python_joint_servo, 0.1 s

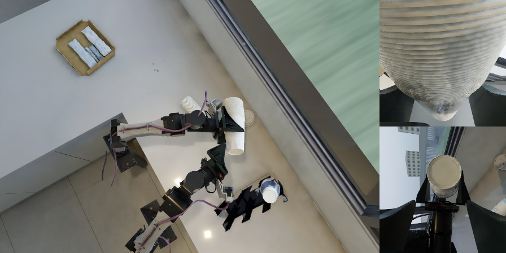R joints 20 80 106 -39 16 82, 388 -92 489, 97 7 -22, -20 -21 -96, 86. L joints -25 103 110 -15 5 -106, 483 -60 453, 86 -50 -13, 26 18 95, 77. Camera 220 -142 1438, 12 20 -97, 86 -50 0
right.servo_j([0.352, 1.398, 1.842, -0.675, 0.278, 1.431])
right.gripper.move(0.086)
left.servo_j([-0.435, 1.802, 1.926, -0.256, 0.089, -1.851])
left.gripper.move(0.077)

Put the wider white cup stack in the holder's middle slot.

right.servo_j([0.351, 1.403, 1.840, -0.671, 0.280, 1.430])
right.gripper.move(0.087)
left.servo_j([-0.431, 1.805, 1.927, -0.255, 0.091, -1.851])
left.gripper.move(0.037)
